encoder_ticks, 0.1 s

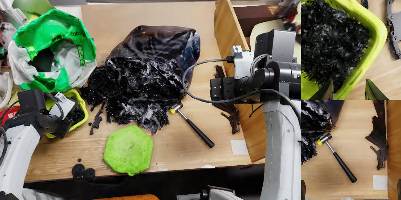R joints -13 78 99 -84 -6 -11, 278 -272 305, 46 -1 -89, -2 -100 0, 98. L joints 13 81 55 -41 5 42, 315 276 107, 41 0 -91, -46 -87 -20, 36. Camera 15 -33 774, 48 -3 -88, -8 -100 -2
1895,2933,3172,1094,1984,1920,98,2197,2965,2674,1580,2109,2523,36

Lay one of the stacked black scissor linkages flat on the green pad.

1895,2933,3172,1094,1984,1920,98,2096,2946,2669,1525,2052,2116,36
